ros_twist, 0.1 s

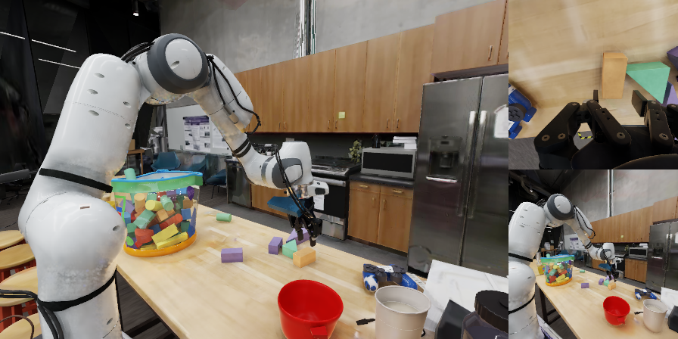R 587 -209 78, 13 -7 -99, 40 92 -1, 52. Camera -175 -472 459, 84 51 -16, 51 -86 -3

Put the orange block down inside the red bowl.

twist: {linear: {x: 0.004, y: 0.001, z: 0.000}, angular: {x: 0.00, y: 0.00, z: 0.00}}
gripper: {position: 0.052}
